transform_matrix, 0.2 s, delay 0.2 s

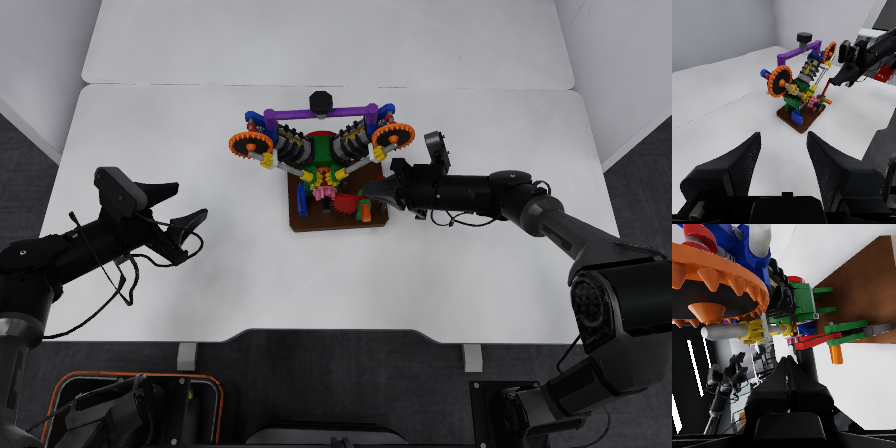R 349 -65 173, 24 88 -41, -11 -40 -91, 0. L 287 227 237, 66 -58 -49, -66 -75 -1, 59. Camera -1 3 849, 39 -1 -92, 1 -100 2
right matrix: 0.965 -0.111 0.238 0.349 -0.263 -0.395 0.880 -0.065 -0.004 -0.912 -0.411 0.173; gripper: 0.000
left matrix: 0.361 -0.663 0.655 0.287 -0.327 -0.748 -0.577 0.227 0.873 -0.006 -0.488 0.237; gripper: 0.059

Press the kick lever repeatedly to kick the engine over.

right matrix: 0.964 -0.107 0.245 0.353 -0.267 -0.388 0.882 -0.097 0.001 -0.915 -0.402 0.159
left matrix: 0.361 -0.663 0.656 0.287 -0.328 -0.748 -0.576 0.227 0.873 -0.007 -0.488 0.237; gripper: 0.060
